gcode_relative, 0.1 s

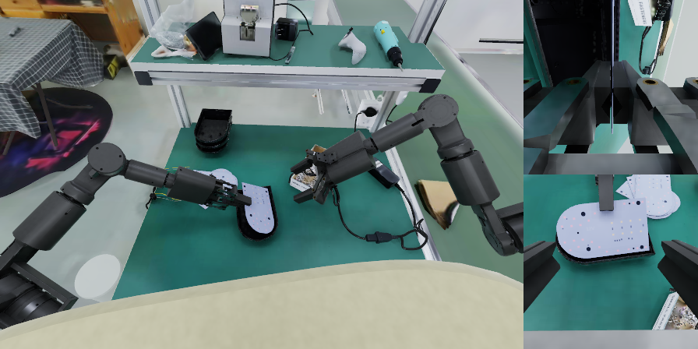R 484 -147 147, 11 72 -69, 99 -14 1, 77. L 498 -16 78, -9 -85 -53, 0 -53 85, 2. Base. Head -8 51. Camera 117 -8 668, 62 -9 -78, -15 -99 0

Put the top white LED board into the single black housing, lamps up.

T1 G91 G1 X0.0 Y0.0 Z0.0 A0.0 B0.0 C0.0 S77.6
T2 G91 G1 X-0.1 Y0.0 Z-1.8 A0.0 B0.0 C0.0 S0.0
